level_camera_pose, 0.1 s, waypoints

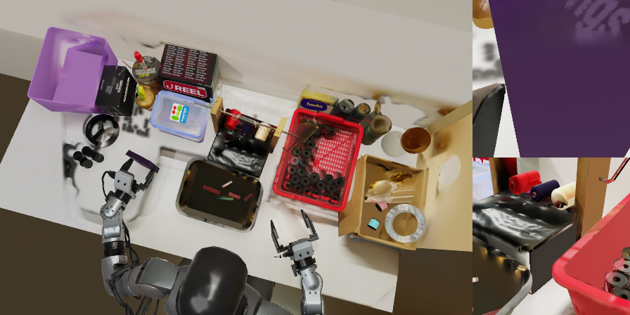R 136 1066 44, -32 5 95, 95 0 32, 81. L -288 1157 212, 42 27 87, 90 0 -44, 65. Camera 1237, 0 98 20, 100 0 0
R534766261468505595595500532081 L428789303542527587590500456065

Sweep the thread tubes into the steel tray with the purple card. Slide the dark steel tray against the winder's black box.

R534766261468505594595500532082 L428789303542527587590500457081
